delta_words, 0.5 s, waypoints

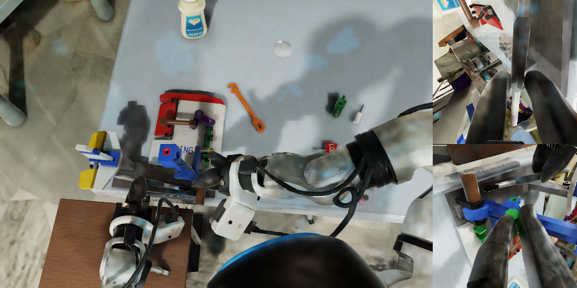R -18 549 144, -65 74 15, -72 -67 17, 11. L -145 605 150, -4 46 88, -33 83 -45, 11. Camera 661, 0 94 35, 100 0 0

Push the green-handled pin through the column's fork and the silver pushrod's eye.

R tipaway 0 close 11 L left 1 up 2 away 9 tipaway 0 close 11
